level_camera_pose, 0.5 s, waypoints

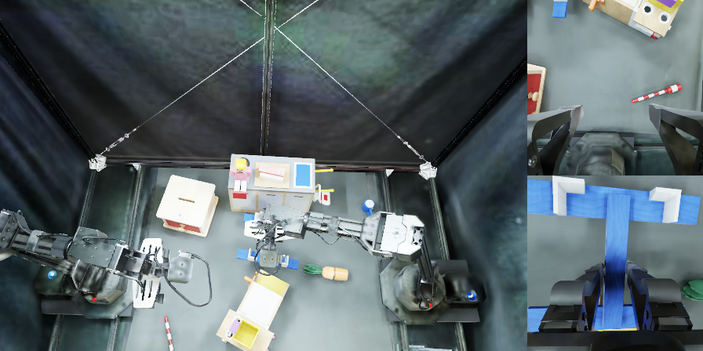R 47 1165 353, 3 100 -1, 100 -3 -7, 22. L -218 957 182, 26 97 -1, -2 -1 -100, 65. Camera 1245, 2 90 44, 100 -2 0
R512791338503600499600497493022 L445739295526597499498499400065

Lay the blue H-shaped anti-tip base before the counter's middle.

R510794339500600499600500494000
